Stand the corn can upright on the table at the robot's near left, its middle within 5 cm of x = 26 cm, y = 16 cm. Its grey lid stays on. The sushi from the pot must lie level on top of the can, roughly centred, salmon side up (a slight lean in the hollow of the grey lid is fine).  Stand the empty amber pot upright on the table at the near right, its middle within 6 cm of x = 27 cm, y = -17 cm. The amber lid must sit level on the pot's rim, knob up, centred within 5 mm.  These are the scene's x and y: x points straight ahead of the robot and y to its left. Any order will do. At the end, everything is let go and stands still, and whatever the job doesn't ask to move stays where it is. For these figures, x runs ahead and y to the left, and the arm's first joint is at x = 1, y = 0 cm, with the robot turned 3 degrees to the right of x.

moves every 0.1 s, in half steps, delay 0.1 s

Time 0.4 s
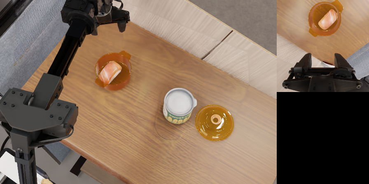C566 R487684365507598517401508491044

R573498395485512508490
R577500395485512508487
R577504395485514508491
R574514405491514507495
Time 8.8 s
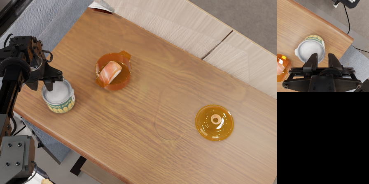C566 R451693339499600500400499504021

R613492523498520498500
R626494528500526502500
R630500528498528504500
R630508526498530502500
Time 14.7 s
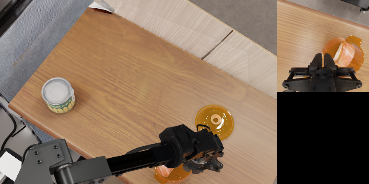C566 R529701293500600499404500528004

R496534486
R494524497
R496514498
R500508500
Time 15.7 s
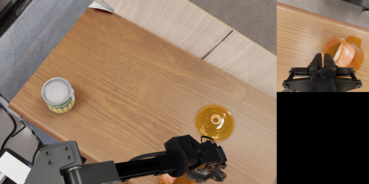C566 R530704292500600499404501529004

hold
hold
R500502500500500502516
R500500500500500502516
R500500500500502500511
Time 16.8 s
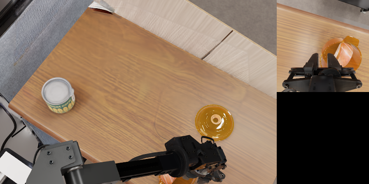C566 R529702292498600499404499529018

R459464515500526502511
R446484518500538502517
R442492521502548500512
R457512513498532502506
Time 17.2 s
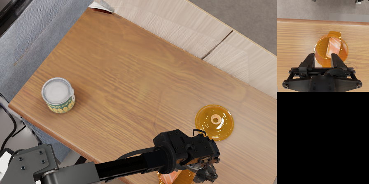C566 R524697293499600500415499553036

R477530507496516504500
R490522503498506502500
R494508501
hold
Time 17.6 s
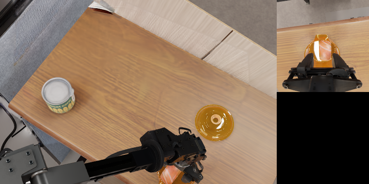C566 R520699294499600500423499563039

hold
R498502504
hold
hold
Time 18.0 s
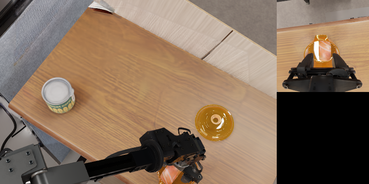C566 R519699294499600500422499563039

hold
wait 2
R500514502
R498528502
R496534500
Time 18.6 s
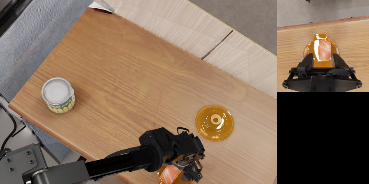C566 R520701294500600501422500563039

R496532498
R500524498
R498520500
R498512500498500502461
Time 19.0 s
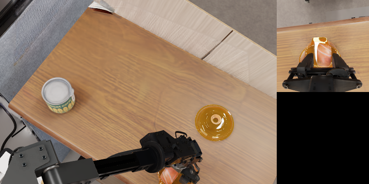C566 R519706294500600500422500563039

R498504500498500502461
R498502500500502500471
R500502500500500500472
R500502500500500500472
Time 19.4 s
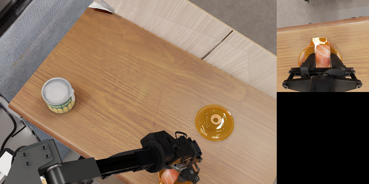C566 R519706294500600500422500563029

R506474503502500496490
R515446508505498491490
R511434507503500494490
R506434503
R502452498502500498490
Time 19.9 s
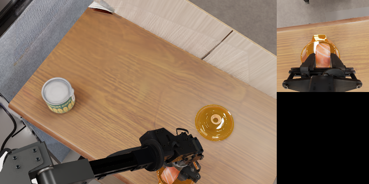C566 R519699295499600500422499563029

R501468492500502500490
R503482494
R506488497
R504490498
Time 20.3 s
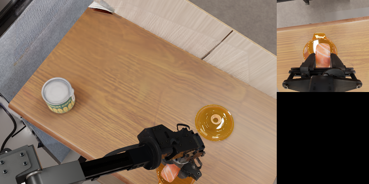C566 R519696295499600500422499563029

R502492498
R504492500
R502492500
R502492500
R502496498
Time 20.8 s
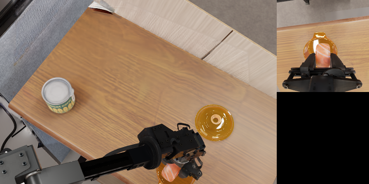C566 R519695295499600500422499563029

hold
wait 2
R489484509500498500490
R478468521500496502490
R446470536500494502490
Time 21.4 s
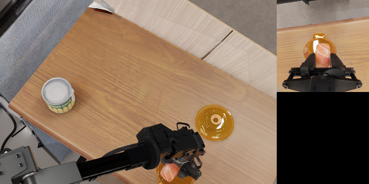C566 R518693295498600500423499564029

R417478546498492504490
R400482558496486500490
R394490562496484496490
R387494571498482498490
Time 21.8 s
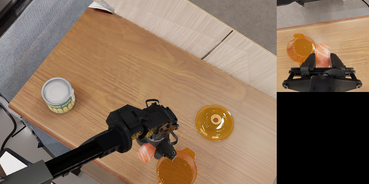C566 R502688306498600500423499563029

R385498571498482498490
R386504579498480498490
R387508585498478500490
R386510579496480500490
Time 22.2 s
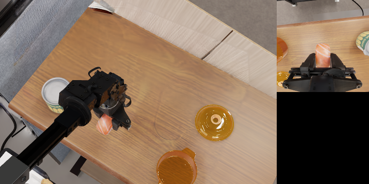C566 R481687320499600500419499559029

R385510571496482498490
R396512560496482498490
R407514551498484500490
R430518540498490500490
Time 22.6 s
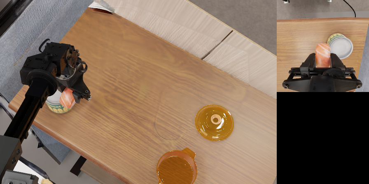C566 R462687333499600500416499554029

R447524534500492498490
R472530515
R488532499498496500490
R497522492
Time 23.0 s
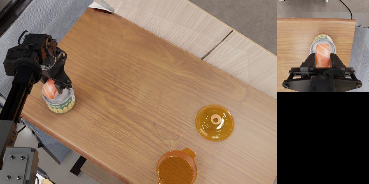C566 R456690338499600501415499552029

R498512496
R500510498
R500510498
R498508498
R500508500
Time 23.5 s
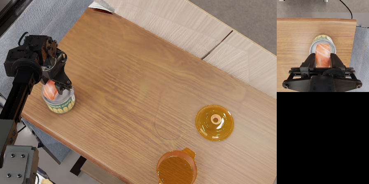C566 R456691337499600500415499552029

R500506500
R498504498
hold
hold
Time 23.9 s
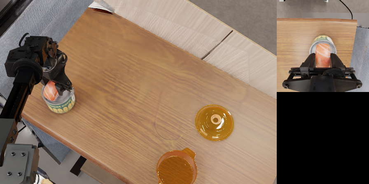C566 R456692337499600500415499552029

hold
R500504500
R500508502
R500506500500500500514
R500502498498500500512
R500500500500500500509
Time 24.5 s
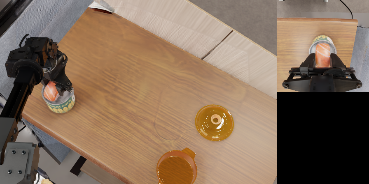C566 R456693337499600500415499552039

hold
hold
hold
R500468504504500500500
R501434510510502499500
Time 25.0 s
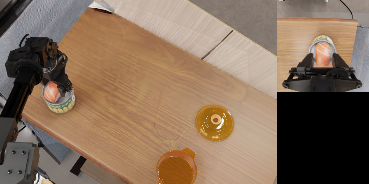C566 R456693337499600499415500552039

R520440502506500499500
R544454501506500499500
R573476490
R603480484
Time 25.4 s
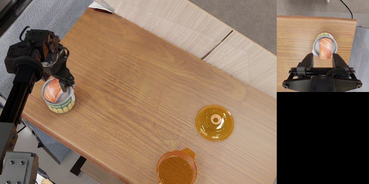C566 R462686337499600500412499548039

R619494481498510502500
R627508480497512506500
R632508475497512506500
R638504472498512504500
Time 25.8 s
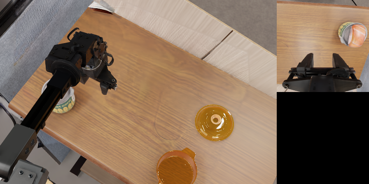C566 R485685334500600501412500548039

R638502472500510502500
R638500470500510502500
R636502471498510502500
R635504469500508502500
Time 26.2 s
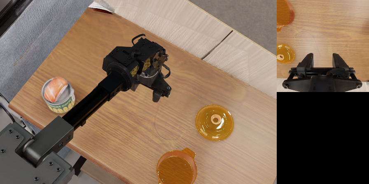C566 R511684330501600500413501549039

R631514467500508504500
R627522468498508504500
R610536472498506504500
R590550476500506504500
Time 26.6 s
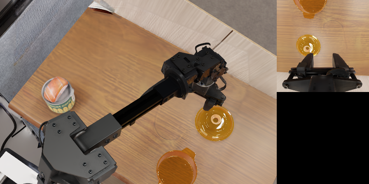C566 R535687326502600500414502550039

R561564485500504504500
R540568496502504500500
R514562496500502502500
R495552492497500508500
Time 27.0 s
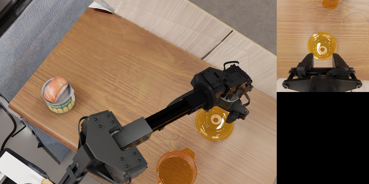C566 R544698324502600500414502552039

R495526494
R498512496
hold
hold
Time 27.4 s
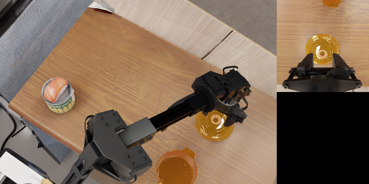C566 R544702324500600498414501551039

hold
R500512498
R500522500
R500524498
R500520496
R500510498502500500460
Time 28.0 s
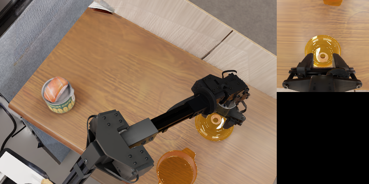C566 R544706323500600499414500551039

R500502500502500500460
R500500500502500500476
R500498498502500502478
R500498500502500500478
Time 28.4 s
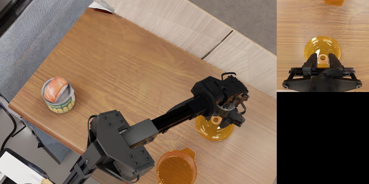C566 R544707323500600500414500550023

R500500500500502500478
R506468503504502496490
R511438507505500493490
R506450503
R502470502502500500490
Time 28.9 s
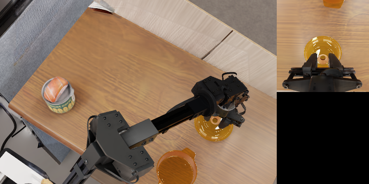C566 R544704323500600500414500551023

R500482500
R500490500
R502490500
R500490502
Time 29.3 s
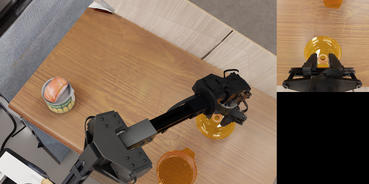C566 R544703323499600500414499551023

R500492500
R502494500
R502496500
R500496500
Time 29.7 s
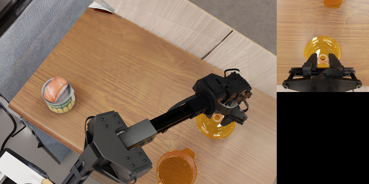C566 R544702323499600500414499551023

hold
hold
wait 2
R498482496
R497466494500502498490
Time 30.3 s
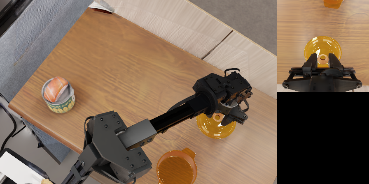C566 R543701323499600500414499551023

R479460474498508500490
R461460454496514504490
R448466431496514500490
R447476419497514494490
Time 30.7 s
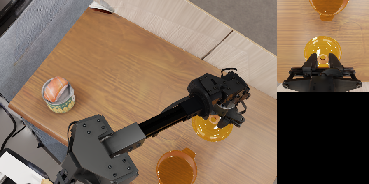C566 R536693315496600499416498555023

R446484417499514492490
R443490420499514494490
R446498428498514498490
R448502433496512500490
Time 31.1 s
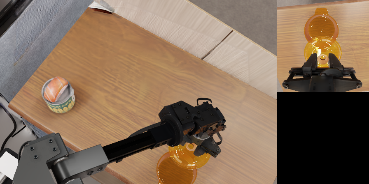C566 R526692302497600499421498561023

R466510451494506503490
R480516466494498505490
R498524484493498509490
R509526495491500511490
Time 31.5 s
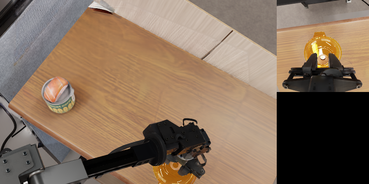C566 R519693294494600497423497564023

R508522499493500507490
R504514496
R502506496
R502506496
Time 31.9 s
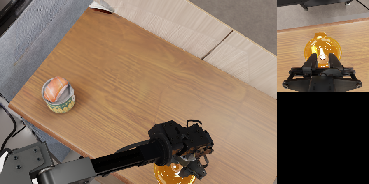C566 R520695294491599496423496564023

R502504496
R502506496
R500504498
hold
hold
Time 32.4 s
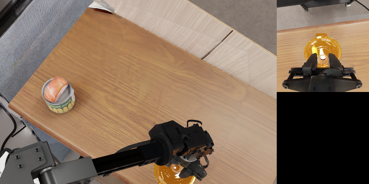C566 R520696294491599494423496563023

hold
R500504504500496502490
R499504508498494502490
R501504508
R503504506
R502504504498500502490
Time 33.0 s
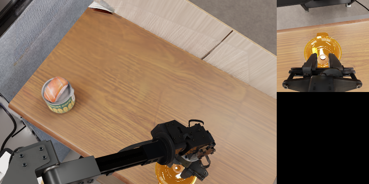C566 R521696294490599494423496563023

R502504504
R502504504
R502504504498498502490
R498500502502498496490
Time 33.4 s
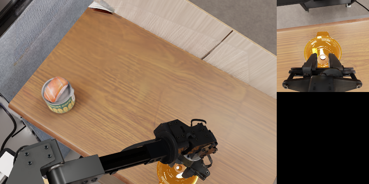C566 R522697294489599493422496563023

R492498501507498489490
R494498503509498487490
R492502501505500489490
R496504502505500489490
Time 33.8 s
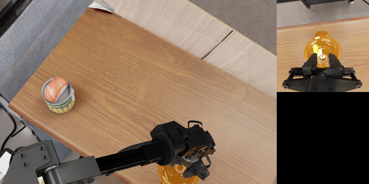C566 R522698294496600496422499563023

R498504502505498489490
R496502502503498494490
hold
R496500502
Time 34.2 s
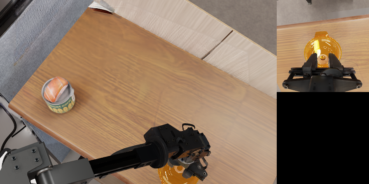C566 R522698294500600498422501563023

hold
R498500502
R498500502
hold
hold
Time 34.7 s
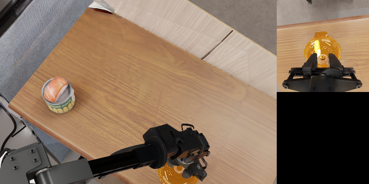C566 R521698294500600498422501562023

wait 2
R500502500500500502514
R500502502500500500512
R500500500500500500509
hold
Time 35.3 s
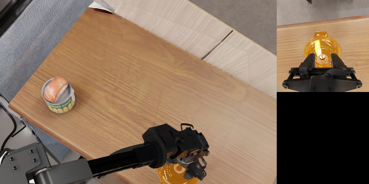C566 R521698295500600498422501562033

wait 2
R504474504
R511450505502500496500
R508432499502502496500
R507420493502504498500
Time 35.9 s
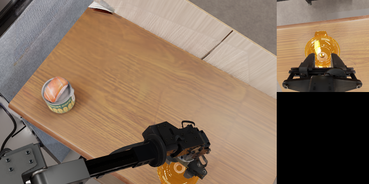C566 R521692295500600498422501562033

R503434492
R501452494
R500474496
R502488498
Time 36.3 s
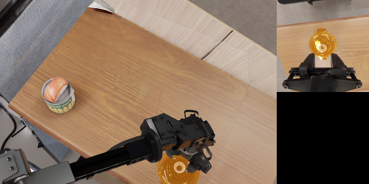C566 R521682295501600498422502562033

R500494498
R502494498
R500494498
R500496498
R502496498
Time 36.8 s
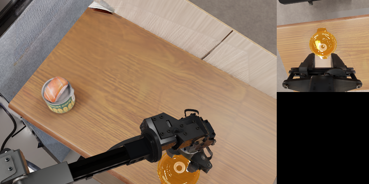C566 R521682295501600498422502562033

hold
hold
hold
hold
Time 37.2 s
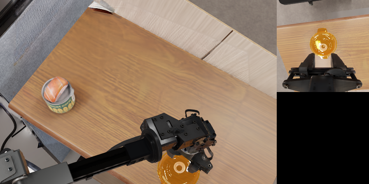C566 R521682294501600498422502563033

hold
hold
hold
hold
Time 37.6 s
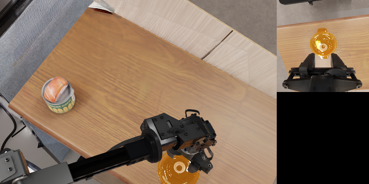C566 R521682294501600498422502563033

hold
hold
hold
hold
